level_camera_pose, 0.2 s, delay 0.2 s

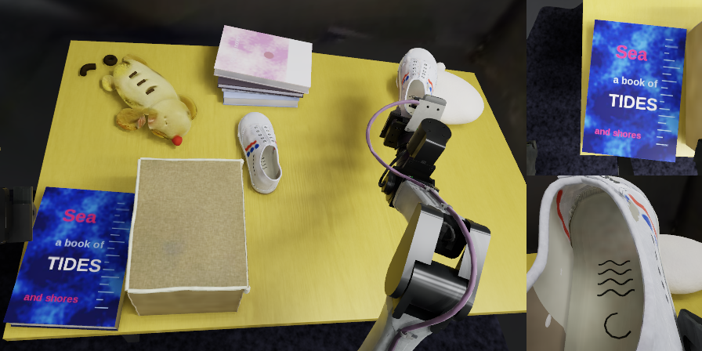R 425 659 591, 30 19 93, 95 -5 -29, 66. L -295 547 248, -4 88 47, 99 -1 10, 90. Camera 853, 12 84 52, 99 -14 0
R606665398530519593595495471066 L426637312496588547599499510090

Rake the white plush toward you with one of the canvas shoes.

R624656397544513589590495456026
